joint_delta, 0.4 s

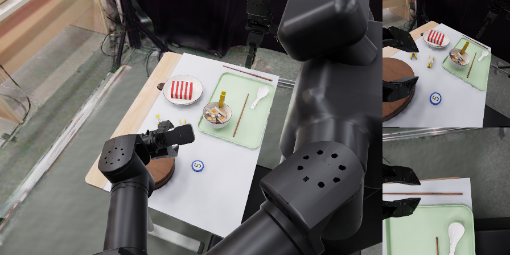R joints -53 -93 87 -89 86 -56 2, 219 -575 53, 0 1 -100, 6 100 1, 31. L joints -68 54 -91 -112 -7 -7 -41, 359 3 172, 6 -66 -75, -48 64 -60, 58. Camera 128 427 909, 21 -54 -82, -93 -36 0

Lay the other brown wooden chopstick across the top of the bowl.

R483586477595524396485499 L500500500500500500500501
